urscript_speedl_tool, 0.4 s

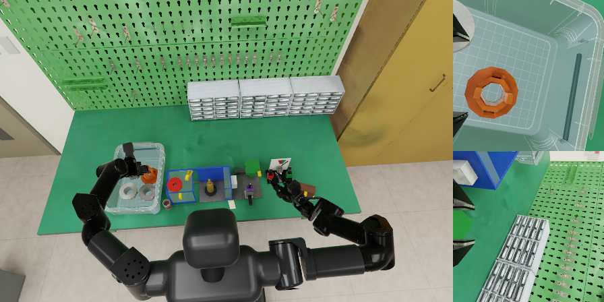R 215 1130 552, -55 25 80, 79 -18 59, 34. L -495 1269 657, -15 92 35, 96 4 29, 77. Camera 1425, -1 85 53, 100 1 0

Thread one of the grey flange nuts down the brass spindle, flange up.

speedl(in_tool([0.000, 0.000, 0.000, 0.00, 0.00, 0.00]), a=5) # right
rq_move(174) # right
speedl(in_tool([-0.118, -0.135, 0.033, 0.70, 0.51, -1.25]), a=5) # left
rq_move(0) # left
